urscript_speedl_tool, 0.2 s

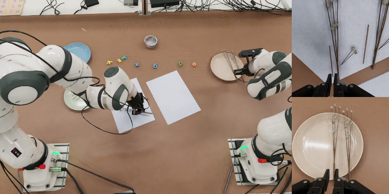R 519 1073 680, -7 91 40, 99 0 17, 14. L -26 1102 465, 34 94 -9, 21 2 98, 9. Camera 1154, -1 90 44, 100 1 0

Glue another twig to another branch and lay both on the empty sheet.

speedl(in_tool([0.000, 0.000, 0.000, 0.00, 0.00, 0.00]), a=5) # right
rq_move(213) # right
speedl(in_tool([0.153, 0.097, -0.117, 0.17, 0.28, 0.50]), a=5) # left
rq_move(230) # left
